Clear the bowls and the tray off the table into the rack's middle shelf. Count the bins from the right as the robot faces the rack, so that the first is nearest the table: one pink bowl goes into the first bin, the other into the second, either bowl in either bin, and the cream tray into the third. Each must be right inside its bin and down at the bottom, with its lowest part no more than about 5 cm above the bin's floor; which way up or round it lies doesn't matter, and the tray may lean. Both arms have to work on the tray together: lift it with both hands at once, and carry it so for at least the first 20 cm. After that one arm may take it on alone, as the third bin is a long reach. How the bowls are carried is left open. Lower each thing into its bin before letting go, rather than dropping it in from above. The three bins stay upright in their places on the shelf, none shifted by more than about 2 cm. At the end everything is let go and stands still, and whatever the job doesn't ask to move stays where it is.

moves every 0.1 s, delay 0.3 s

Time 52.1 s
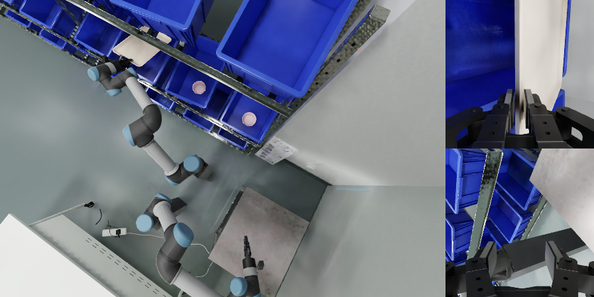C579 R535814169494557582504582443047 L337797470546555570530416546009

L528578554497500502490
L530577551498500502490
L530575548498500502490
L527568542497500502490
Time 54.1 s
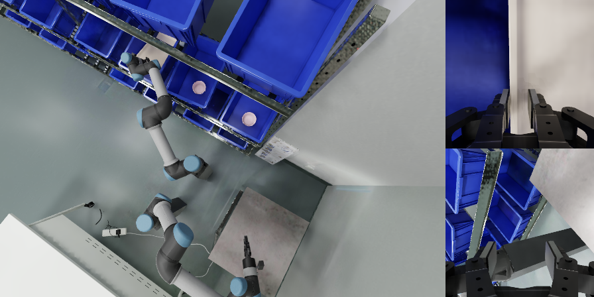C579 R535814169494557582504582443047 L346861499521591535547459579017

L503518499496501502482
L503511499497501501483
L503508499
L503506499
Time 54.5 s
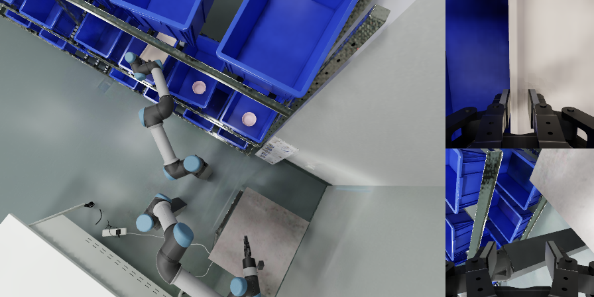C579 R535814169494557582504582443047 L345869499517595527549468581017

L503505499
L503504500
L503503500
L502501500
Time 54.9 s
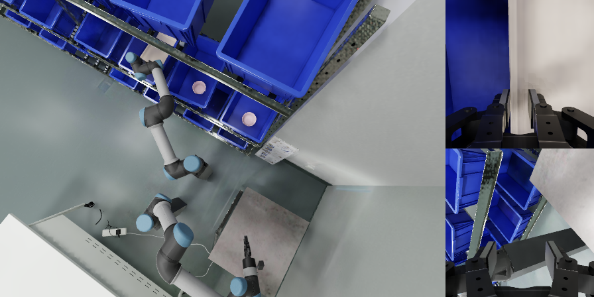C579 R535814169494557582504582443047 L345871499516595526549470582017

hold
hold
L500499500500499500518
L500499500500499500518
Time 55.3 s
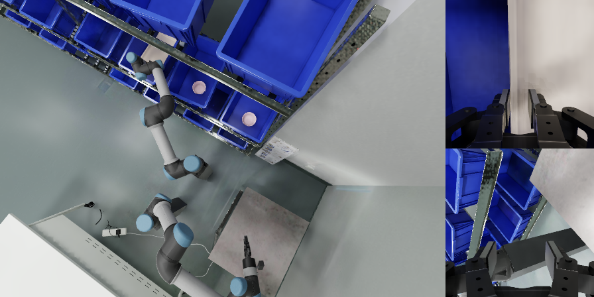C579 R535814169494557582504582443047 L346872499516596525550471582017

L500499500500499500518
L499499500500500500518
L499499500501500500512
hold
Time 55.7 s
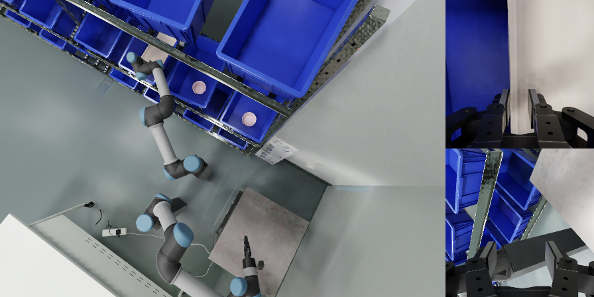C579 R535814169494557582504582443047 L346872499516596524549471582020

hold
L499497500
L499496500
L499496500
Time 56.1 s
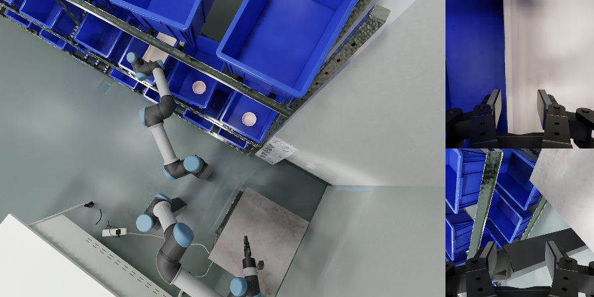C579 R535814169494557582504582443047 L346872499516596525549471582035

L499497500
L499498500
L499494499
L499490499
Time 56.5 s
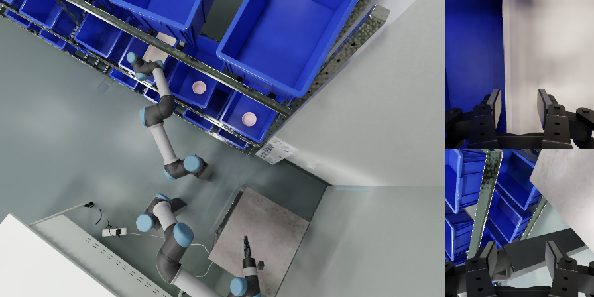C579 R535814169494557582504582443047 L347872499516595525549470582035

L499478497
L499467496
L500450493
L500436490
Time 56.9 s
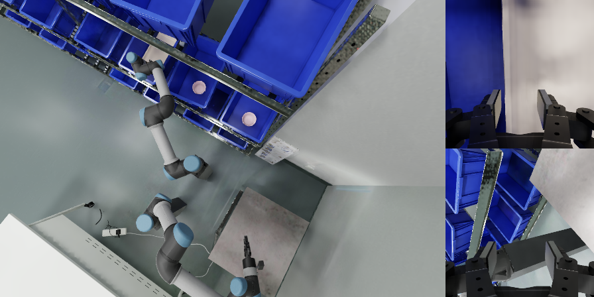C579 R535814169494557582504582443047 L346870499516595525549470582035

L502423485
L503415481
L504412479
L504413477
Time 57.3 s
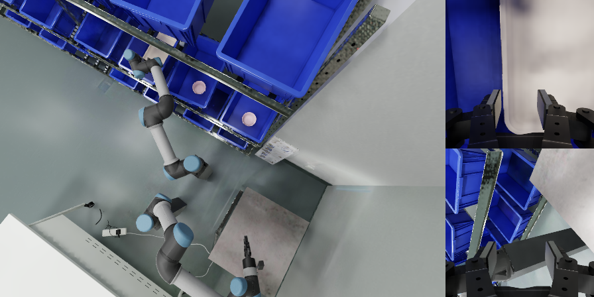C579 R535814169494557582504582443047 L346860497516595525549470582035

L504422478
L504431480
L503446484
L503458488
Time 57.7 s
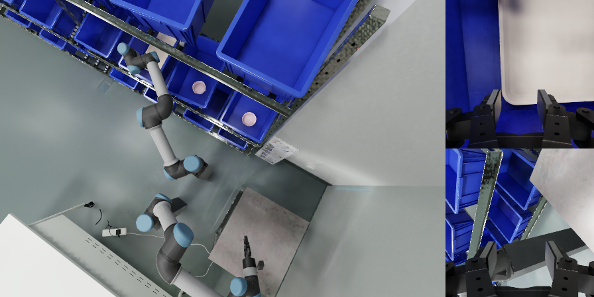C579 R535814169494557582504582443047 L347840492516595525549470582035

L502472492
L501483495
L500490497
L500495499
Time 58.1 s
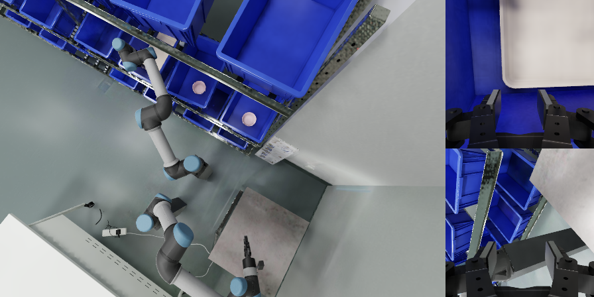C579 R535814169494557582504582443047 L348826488516595525549470582035

L500497500
hold
hold
hold
